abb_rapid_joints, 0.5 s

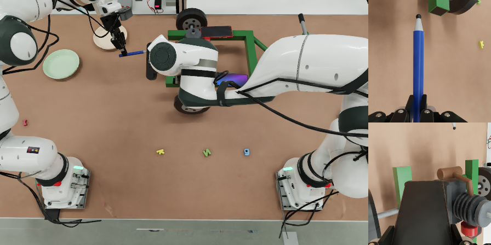R joints 79 12 -14 -107 -36 123 -2, 373 9 303, 55 -9 -83, 83 -4 55, 76. L joints -3 35 -16 -84 -14 92 73, 533 279 191, -53 -27 -80, -84 3 54, 12. Camera -171 -11 1026, 38 0 -92, 1 -100 0
T_ROB_R: MoveAbsJ [78.5,11.7,-14.4,-107.0,-35.9,122.6,-1.7], vmax, fine, tool0;
T_ROB_R: g_MoveTo 75.6;
T_ROB_L: MoveAbsJ [-2.6,35.1,-16.2,-84.4,-14.4,91.6,73.2], vmax, fine, tool0;
T_ROB_L: g_MoveTo 12.4;

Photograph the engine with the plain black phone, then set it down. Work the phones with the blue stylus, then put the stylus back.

T_ROB_R: MoveAbsJ [75.5,-3.8,-15.0,-132.9,7.7,144.0,-35.7], vmax, fine, tool0;
T_ROB_R: g_MoveTo 60.1;
T_ROB_L: MoveAbsJ [-1.8,32.0,-15.9,-89.2,-14.6,93.1,75.0], vmax, fine, tool0;
T_ROB_L: g_MoveTo 0.2;
